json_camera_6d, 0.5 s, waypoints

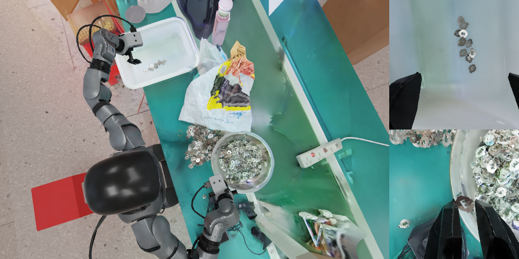R 104 215 731, -1 -29 96, 91 -39 -11, 16. L -248 -332 776, 36 -13 92, 26 96 4, 79. Camera 875, 0 -18 -98
{"right": {"position": [0.104, 0.215, 0.731], "rotation": [-0.407, -0.873, -0.269, 0.913, -0.393, -0.108], "gripper": 0.016}, "left": {"position": [-0.248, -0.332, 0.776], "rotation": [0.895, -0.231, -0.381, 0.264, 0.964, 0.036], "gripper": 0.079}}

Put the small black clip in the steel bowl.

{"right": {"position": [0.192, 0.199, 0.780], "rotation": [-0.123, -0.917, -0.380, 0.957, -0.009, -0.289], "gripper": 0.000}, "left": {"position": [-0.247, -0.332, 0.775], "rotation": [0.894, -0.236, -0.381, 0.269, 0.962, 0.035], "gripper": 0.080}}
